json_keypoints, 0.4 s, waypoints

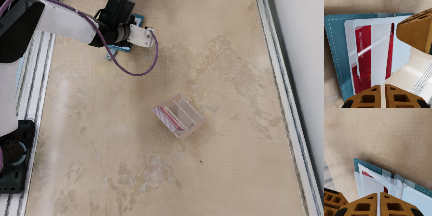R 300 116 32, 23 70 -68, -24 -63 -74, 0. L 268 185 51, -22 -63 -75, -22 -71 67, 0. Camera 382 -537 753, 2 44 -90, 100 -3 1
{"right": {"points": [272.2, 32.0, 113.6, 302.7, 122.1, 39.9, 297.8, 109.5, 25.1]}, "left": {"points": [293.5, 260.8, 140.5, 265.5, 178.0, 57.6, 269.8, 192.3, 44.3]}}

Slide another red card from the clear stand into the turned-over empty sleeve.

{"right": {"points": [272.1, 36.5, 117.7, 304.7, 125.0, 42.8, 299.6, 112.4, 28.3]}, "left": {"points": [294.9, 247.1, 116.4, 268.8, 163.0, 34.2, 273.2, 177.1, 20.8]}}
